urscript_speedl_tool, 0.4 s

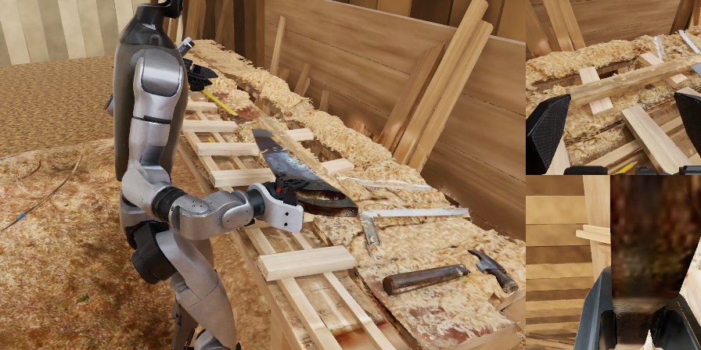R 77 422 733, 81 8 58, -6 100 -6, 17. L -141 356 1229, 96 26 -10, -9 -6 -99, 82. Camera 560, 0 47 88, 100 0 0

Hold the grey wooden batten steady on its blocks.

speedl(in_tool([0.000, -0.071, 0.072, 0.18, -0.15, -0.29]), a=5) # right
rq_move(255) # right
speedl(in_tool([0.000, 0.000, 0.000, 0.00, 0.00, 0.00]), a=5) # left
rq_move(0) # left
